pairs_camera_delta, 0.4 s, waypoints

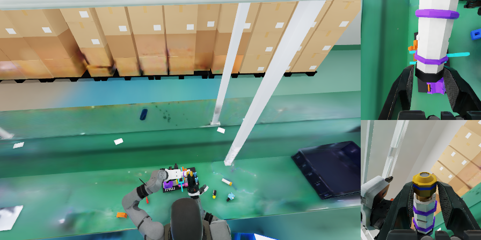R 58 323 862, -19 -98 11, 44 2 90, 29. L -27 336 899, 51 26 82, 10 93 -35, 36. Camera 1129, -1 -66 -75

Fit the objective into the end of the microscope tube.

R: position x=-4 y=+1 z=+2 rotation rx=+0.1 ry=-0.1 rz=-0.1 grip=-29 | L: position x=+0 y=+0 z=-1 rotation rx=+0.1 ry=-0.2 rz=-0.3 grip=-36
